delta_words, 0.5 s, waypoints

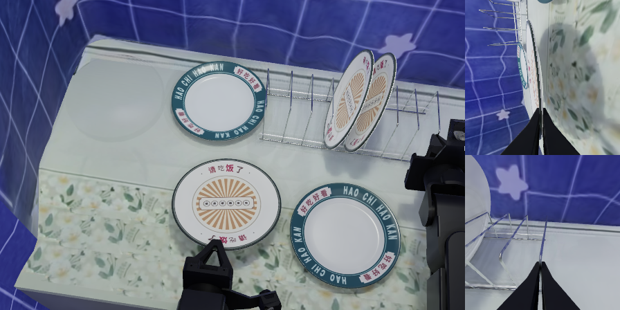R 335 725 414, 16 37 91, 99 -6 -15, 2. L -26 755 243, 13 38 92, -5 92 -38, 3. Camera 811, 0 88 47, 100 0 0

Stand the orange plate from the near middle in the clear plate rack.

R down 2 near 1 tipaway 0 close 2 L left 2 up 11 away 3 tipaway 2 close 3
